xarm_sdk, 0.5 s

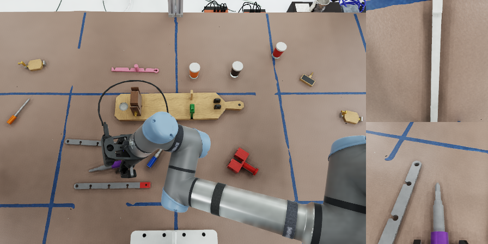R 328 191 16, -12 53 -84, 97 23 0, 49. L 352 657 16, 26 -4 -97, 15 99 0, 40. Camera 173 -11 813, 35 -2 -94, -2 -100 2
right.set_servo_cartesian([327.5, 190.7, 15.8, 179.7, -33.2, 103.4])
right.set_gripper_position(479)
left.set_servo_cartesian([351.5, 657.3, 16.0, -179.9, 15.1, 171.6])
left.set_gripper_position(386)

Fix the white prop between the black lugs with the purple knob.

right.set_servo_cartesian([326.3, 192.8, 16.9, 179.7, -33.4, 103.5])
right.set_gripper_position(445)
left.set_servo_cartesian([352.1, 656.7, 15.4, -179.8, 15.1, 171.5])
left.set_gripper_position(347)
